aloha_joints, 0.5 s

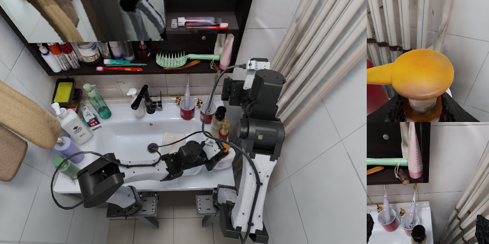R joints -10 64 108 -65 -4 -2, 265 -221 483, 93 -8 -37, -9 -100 0, 94. L joints -64 80 35 29 4 1, 171 -197 184, 34 -90 -28, -93 -36 1, 30. Camera -160 -32 946, 53 -1 -85, -2 -100 -1
[-1.121, 1.399, 0.607, 0.513, 0.072, 0.023, 0.32, -0.174, 1.119, 1.882, -1.141, -0.070, -0.037, 1.00]

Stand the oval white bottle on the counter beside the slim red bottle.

[-1.131, 1.483, 0.580, 0.585, 0.087, 0.030, 0.21, -0.174, 1.119, 1.882, -1.141, -0.070, -0.037, 1.00]
